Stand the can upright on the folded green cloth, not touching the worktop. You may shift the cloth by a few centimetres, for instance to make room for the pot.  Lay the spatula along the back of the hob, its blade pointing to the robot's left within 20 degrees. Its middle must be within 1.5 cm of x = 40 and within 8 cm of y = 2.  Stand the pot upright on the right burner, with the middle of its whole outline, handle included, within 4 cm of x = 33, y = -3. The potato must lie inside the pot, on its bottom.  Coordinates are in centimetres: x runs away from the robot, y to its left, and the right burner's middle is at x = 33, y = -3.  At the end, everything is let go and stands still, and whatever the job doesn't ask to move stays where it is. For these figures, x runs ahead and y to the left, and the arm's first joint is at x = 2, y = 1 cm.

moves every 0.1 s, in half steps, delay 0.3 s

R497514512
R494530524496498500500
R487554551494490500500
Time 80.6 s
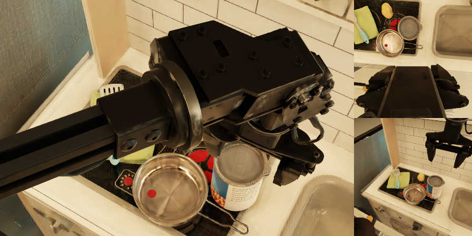C558 R519602305501599516410494544050

R480578569490484503500
R473592580486480503500
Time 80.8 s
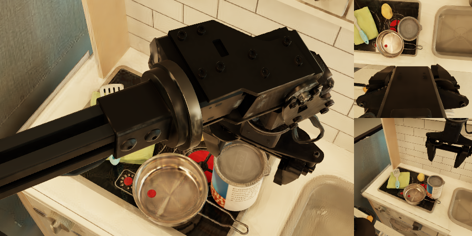C558 R519603307503598517411495544050

R473596584484478501500
R471598586484476501500
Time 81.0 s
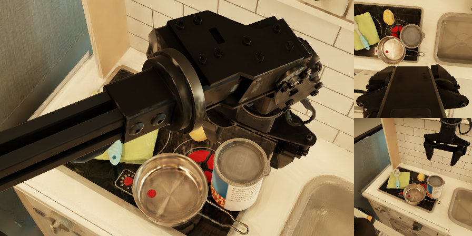C558 R518609314502599516409495541050

R473598586484474499500
R475596582486476499500
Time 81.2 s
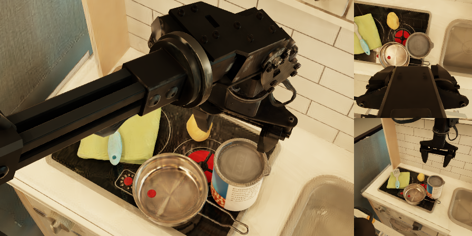C558 R516618323501599512406497535050

R477592582488480499500
R480582563490486499500
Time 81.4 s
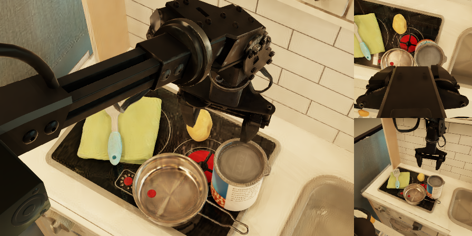C558 R513628330499600505404498528050

R485574549494488498500
R492556525496492500500
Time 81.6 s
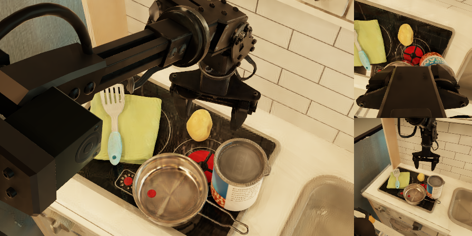C558 R511636338499600502402499522050

R497544508
R498524502
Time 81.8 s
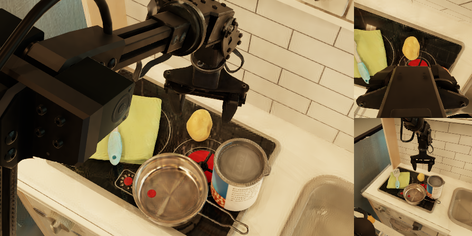C558 R510643343499600500402499518050

R498510502
R498504500
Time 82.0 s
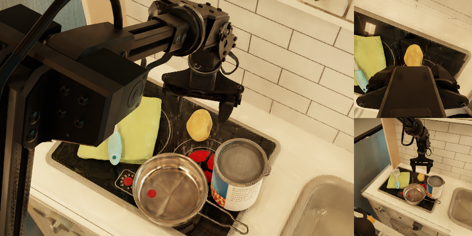C558 R509647344499600499401499517050

R498504502
R498504500
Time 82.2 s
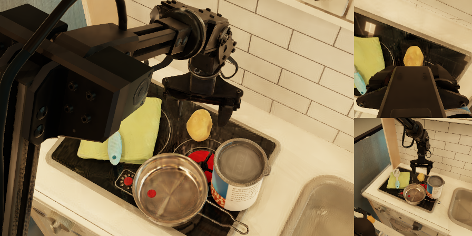C558 R509648344499600499401499517050

R496504500
R498504500
R496504498
R498504498
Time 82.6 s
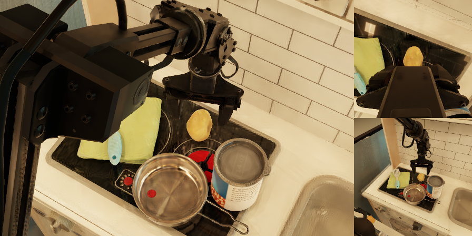C558 R510648345499600499401499517050

hold
hold
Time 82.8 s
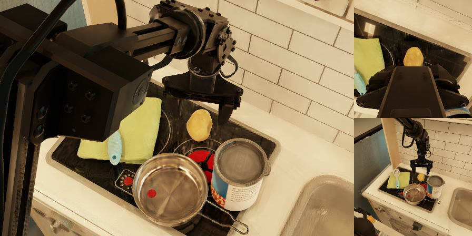C558 R509648345499600499401499516050

hold
hold
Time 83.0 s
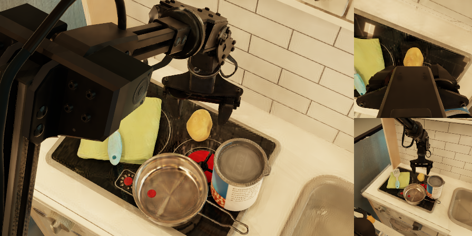C558 R509648345500600499401500516050

R500516496
R501532492
R501542492
R501544492
R499536492
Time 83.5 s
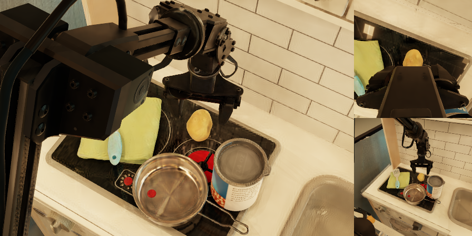C558 R510650346501600501401501516050

R501526492
R502514494498500500460
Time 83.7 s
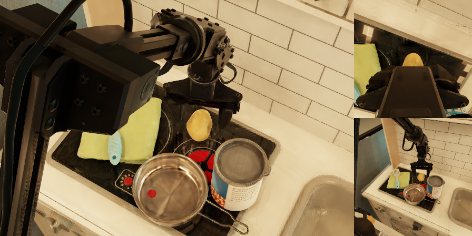C558 R510654346501600501401501516050

R502506494498500500460
R504502496498500500463
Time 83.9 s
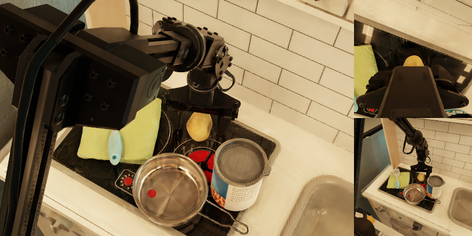C558 R510657346501600501401501516050

R504502496498500500466
R502502494498500500466
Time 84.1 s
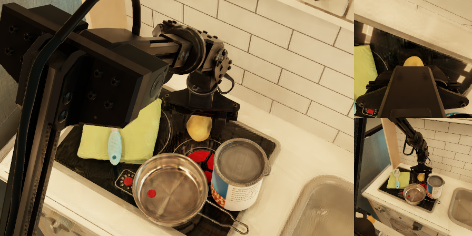C558 R510658345501600500401501516035

R502502496498500500466
R502486496
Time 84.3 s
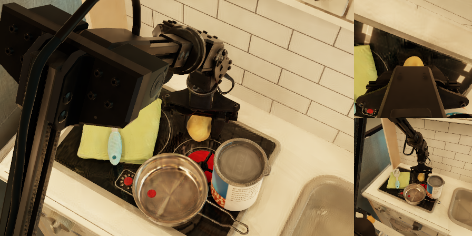C558 R510658345501600500401501516035

R502470498
R502452500
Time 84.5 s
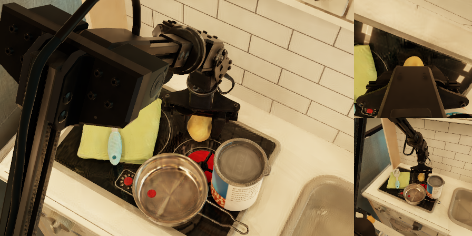C558 R510658345501600500401501516035

R502438502
R504444504
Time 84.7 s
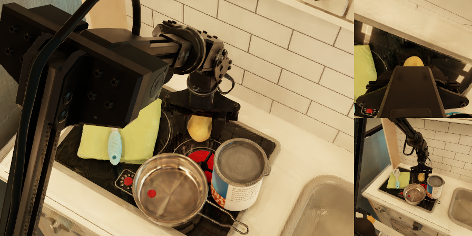C558 R509657345500600498401500515035

R502458502
R502476502
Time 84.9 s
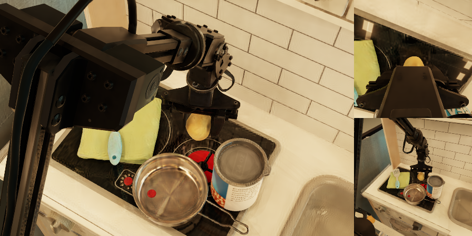C558 R509652344500600498401500515035

R502488502
R502492502
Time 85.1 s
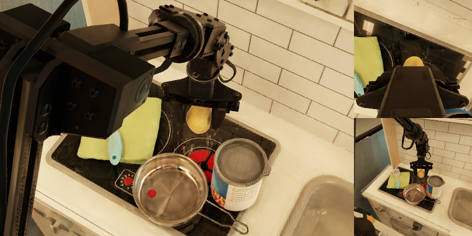C558 R509649344500600498401500515035

R502492500
R502492500
